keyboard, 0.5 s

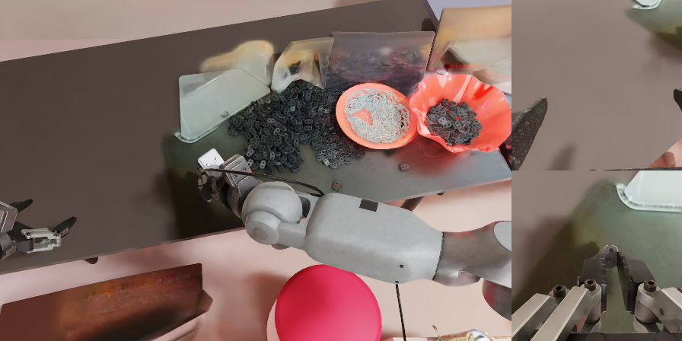R -147 793 400, -48 66 58, 77 0 64, 14. L -428 733 289, 28 64 72, 93 0 -37, 99. Camera 855, -3 89 45, 100 4 0

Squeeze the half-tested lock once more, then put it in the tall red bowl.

R> d138 r23 w7 k2 e3 l1 x7
